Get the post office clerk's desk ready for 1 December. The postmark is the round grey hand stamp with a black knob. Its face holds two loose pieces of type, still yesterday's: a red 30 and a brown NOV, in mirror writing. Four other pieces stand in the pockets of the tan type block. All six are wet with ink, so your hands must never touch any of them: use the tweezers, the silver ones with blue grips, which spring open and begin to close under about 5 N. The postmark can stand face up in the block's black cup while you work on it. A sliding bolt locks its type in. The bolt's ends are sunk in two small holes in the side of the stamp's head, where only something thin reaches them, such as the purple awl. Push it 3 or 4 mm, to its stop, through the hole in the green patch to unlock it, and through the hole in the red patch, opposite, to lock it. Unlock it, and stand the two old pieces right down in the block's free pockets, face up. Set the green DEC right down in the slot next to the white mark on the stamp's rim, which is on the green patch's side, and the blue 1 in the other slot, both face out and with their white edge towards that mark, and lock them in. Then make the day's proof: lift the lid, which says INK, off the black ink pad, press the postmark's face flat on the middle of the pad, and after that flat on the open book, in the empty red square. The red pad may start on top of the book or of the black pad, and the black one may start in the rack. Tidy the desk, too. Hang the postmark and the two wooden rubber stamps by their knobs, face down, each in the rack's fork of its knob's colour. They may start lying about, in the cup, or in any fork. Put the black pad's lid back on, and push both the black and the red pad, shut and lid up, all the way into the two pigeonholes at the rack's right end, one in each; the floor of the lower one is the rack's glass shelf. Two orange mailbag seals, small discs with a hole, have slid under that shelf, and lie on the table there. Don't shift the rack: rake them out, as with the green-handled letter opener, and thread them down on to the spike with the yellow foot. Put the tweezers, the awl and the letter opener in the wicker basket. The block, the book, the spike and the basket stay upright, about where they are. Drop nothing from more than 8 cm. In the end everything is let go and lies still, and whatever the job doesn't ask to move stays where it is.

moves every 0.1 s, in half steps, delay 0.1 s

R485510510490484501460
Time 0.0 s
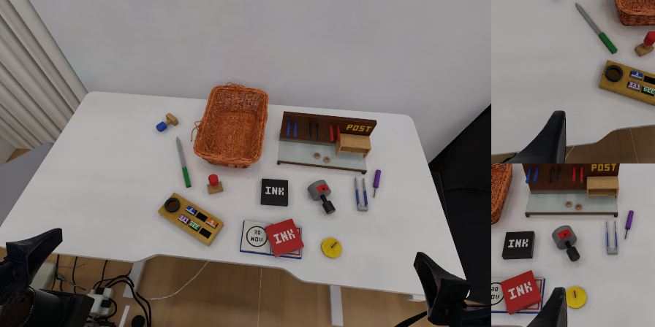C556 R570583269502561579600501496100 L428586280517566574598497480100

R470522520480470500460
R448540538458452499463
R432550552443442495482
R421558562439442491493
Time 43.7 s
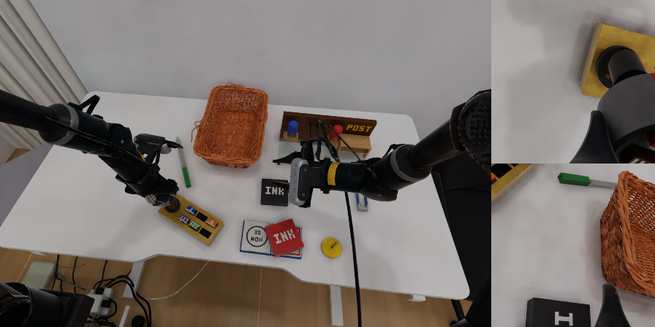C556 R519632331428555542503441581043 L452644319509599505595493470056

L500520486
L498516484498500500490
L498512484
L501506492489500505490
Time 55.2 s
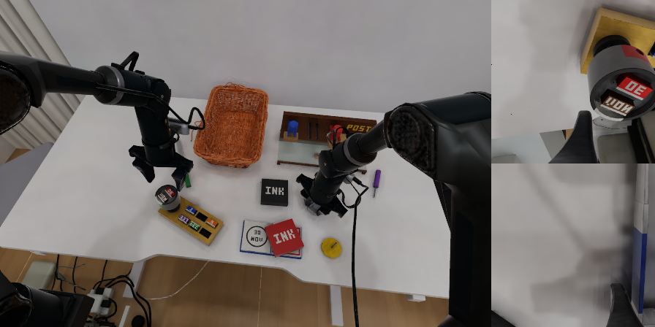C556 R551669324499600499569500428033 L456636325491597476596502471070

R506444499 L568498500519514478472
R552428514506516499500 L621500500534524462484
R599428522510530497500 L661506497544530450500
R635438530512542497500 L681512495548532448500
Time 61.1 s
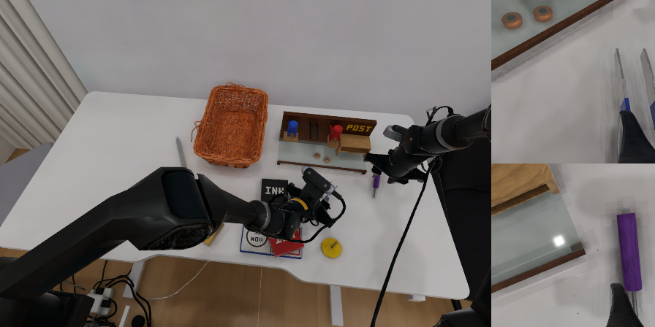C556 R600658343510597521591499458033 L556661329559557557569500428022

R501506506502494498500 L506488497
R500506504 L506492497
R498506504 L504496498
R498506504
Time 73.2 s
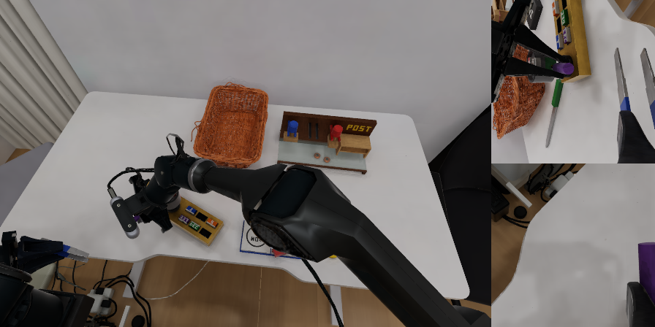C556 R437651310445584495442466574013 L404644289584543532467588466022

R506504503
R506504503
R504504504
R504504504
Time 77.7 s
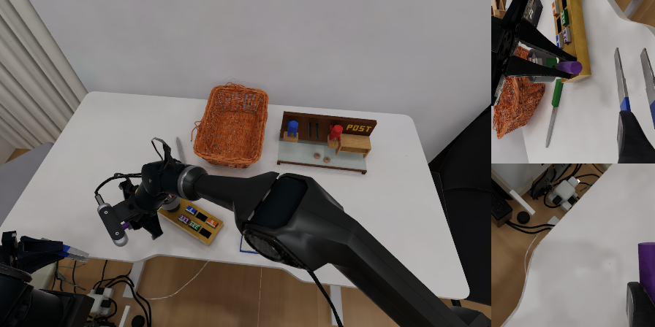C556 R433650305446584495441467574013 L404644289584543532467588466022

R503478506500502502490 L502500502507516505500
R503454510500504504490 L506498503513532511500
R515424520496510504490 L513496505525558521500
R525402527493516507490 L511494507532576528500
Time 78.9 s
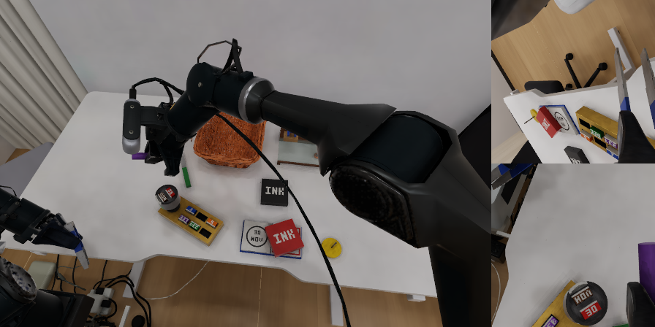C556 R459605328437578501489490599013 L414639292567565464464571560022

R645552553420574489490 L505490526543594507500
R642574544418572488490 L505488528543594505500
R634586528416568488490 L506488530540594501500
R629594519416566488490 L508488531540596499500
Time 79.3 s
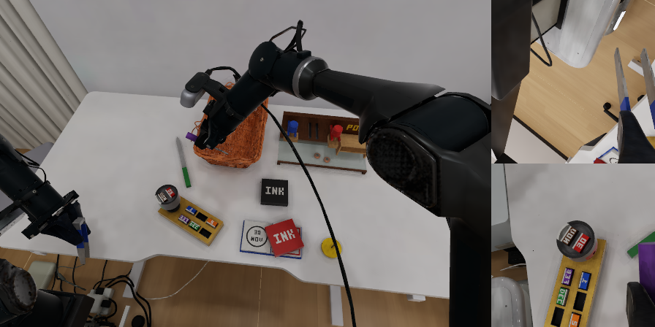C556 R483614338441580493531531590013 L418636294543574449503555583022

R602576508432554490490 L510486535538596498500
R575554501447540494490 L510484537538596496500
R540528495470522498490 L513484539536596494500
R515514490484510498490 L513482541536598494500
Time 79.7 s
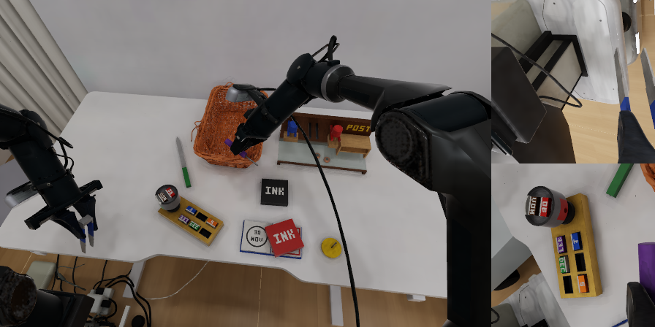C556 R497623340441579484552552567013 L421634295520581446544542579022

R505508489492504499490 L515482543533598492500
R503508490494502499490 L517482544531598490500
R503508492 L521480544529600491500
R503506492 L524480546527600491500
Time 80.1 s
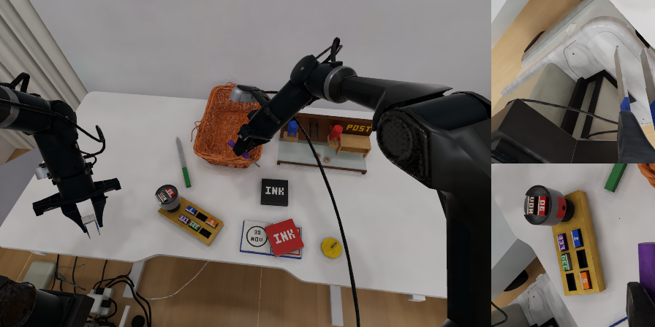C556 R498624340441579483554555564013 L425630298494589454586528543022

R503506494 L526478547525600491500
R502506496 L528478549523600491500
R502504498 L530478551521602491500
L532478551519602492500
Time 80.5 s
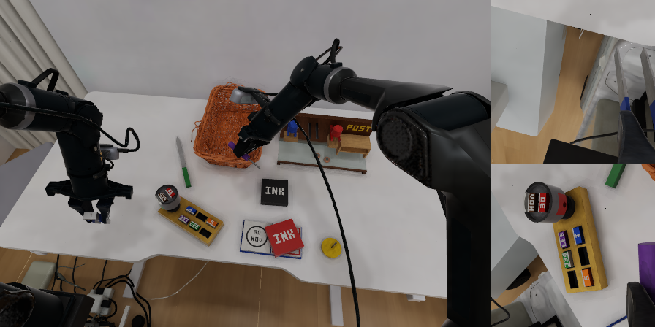C556 R498624339441579482554555563013 L428628300479592468598522498022

L534478552517602494500
L538478552514602496500
L540480552512604499500
L544480551510604499500
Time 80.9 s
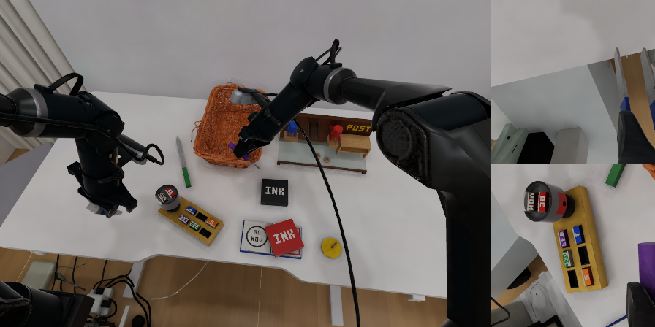C556 R498625339441579482555555563013 L432625304467594489578520440022

L547480553508604501500
L548482551506602503500
L550484550503602508500
L552486550501602510500
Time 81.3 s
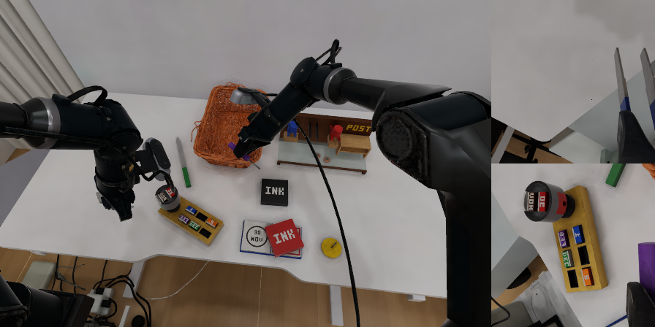C556 R498625339441579482555555563013 L436623309463592508532521408022

L552492550498602514500
L554498548496600519500
L554504546492600521500
L556506546491598523500
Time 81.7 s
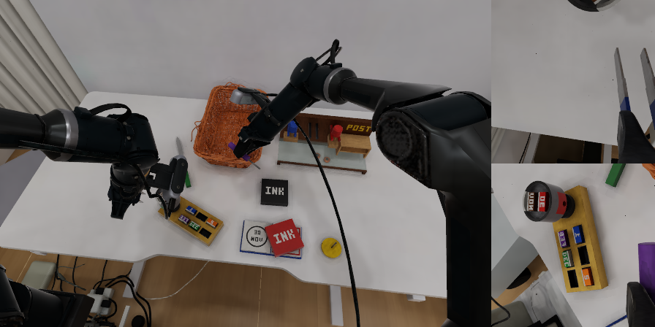C556 R498625339441579482555555563013 L442623314462589525476516404022

L556510544489596527500
L555514542489592529500
L546522533494570521500
L539526526497548512500
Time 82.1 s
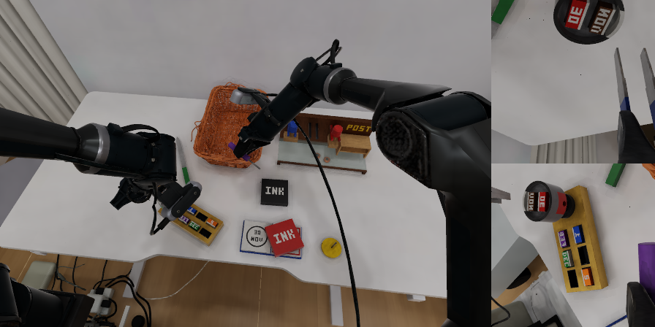C556 R498625339441579482555555563013 L447625319462585536432500427022

L530522519500526504500
L520516512502516500500
L515510508502508498500
L513508505502506498500
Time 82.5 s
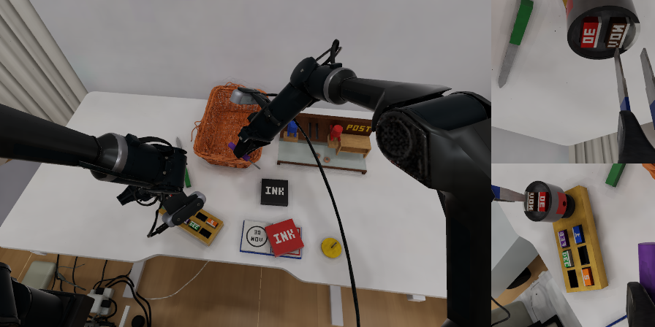C556 R498625339441579482555555563013 L449628321464584540425499434022

L512508503
L512508503
L510506503
L511506505
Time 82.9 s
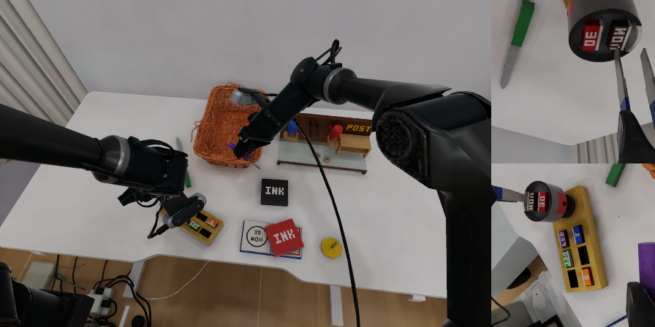C556 R498625339441579482555555563013 L449628321463584541424499435022

L511504505
L511504505
L508502503
L506502503
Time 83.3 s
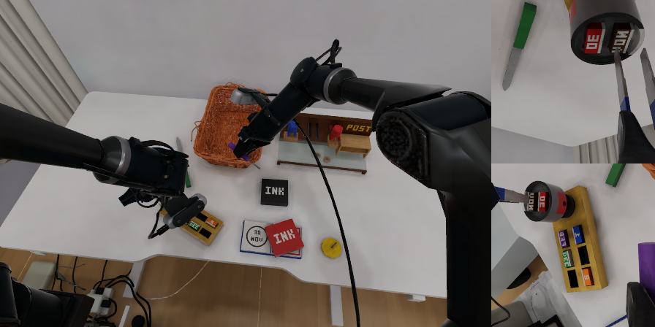C556 R498625339441579482555556563013 L450629321464584541424499435022

L504500504
L504500502
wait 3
L502500502502500500500
L504502502
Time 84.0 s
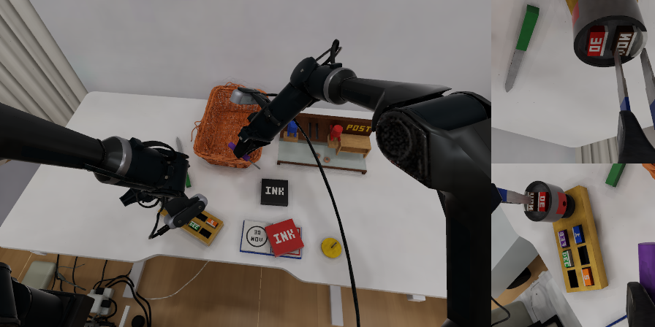C556 R498625339441579482555556563013 L450629321465584541423499436022

L504504504504502500500
L504504502
L504504502
L500504498
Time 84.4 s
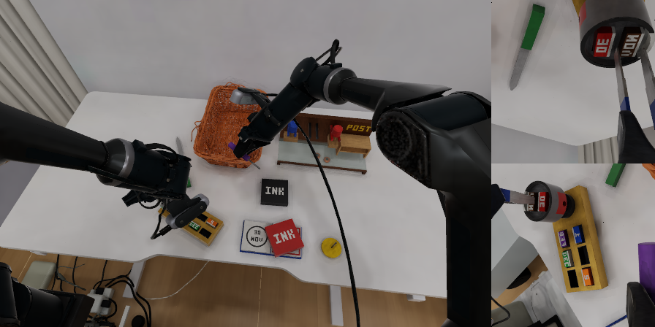C556 R498625339441579482555556563013 L451630322466583543423501436022

L498504498
L498504498
L498504498
L498504498
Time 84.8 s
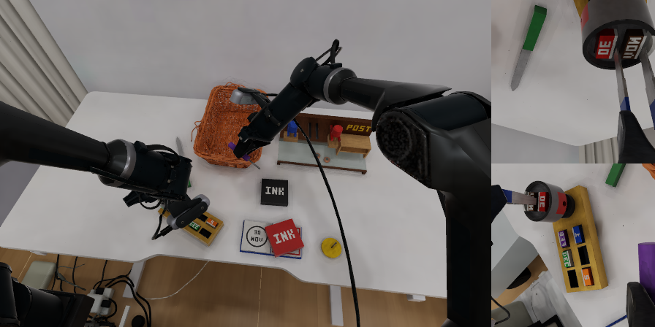C556 R498625339441579482555556563013 L451630322466583543423501436022

L496502498
L498502498
L498502498500502502500
L498504496
L498506496
L498506498
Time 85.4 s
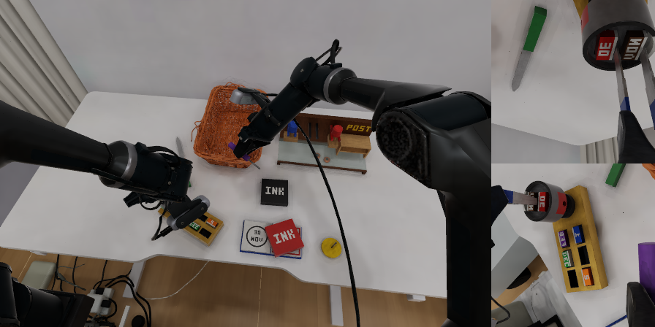C556 R498625339441579482555556563013 L451631322466583544422501437022

L498506498
L498506498
L498506498
L498504498
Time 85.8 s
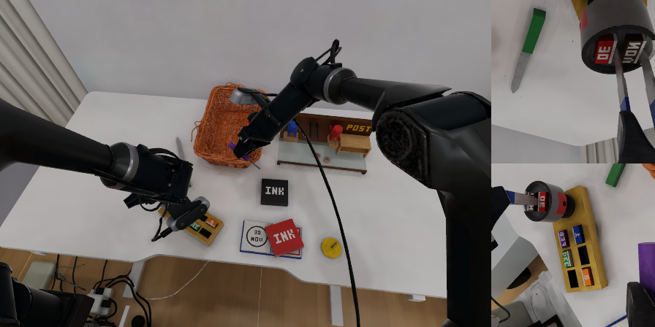C556 R498625339441579482555556563013 L451631322466583544422501437022

hold
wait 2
L498502498502500500500
L498504498
L498506498504500500500
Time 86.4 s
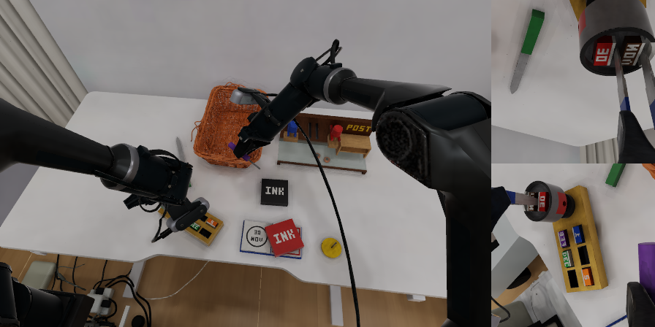C556 R498625339441579482555556563013 L451632322465583544422501437022

L498506498
L498504498
hold
L500500500500500500487
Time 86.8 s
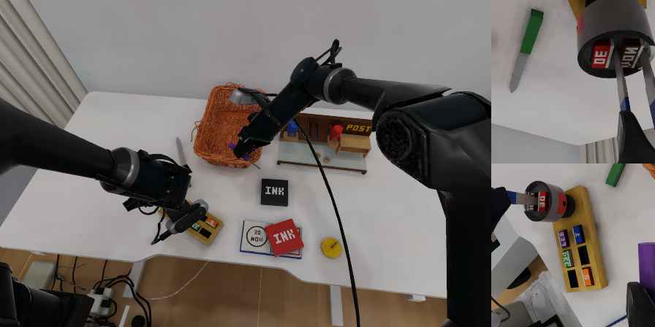C556 R498625339441579482555556563013 L450633321466582545422502437022

L500500500500500500487
L500500500500500500492
L500500500500500500493
L500500500500500500493
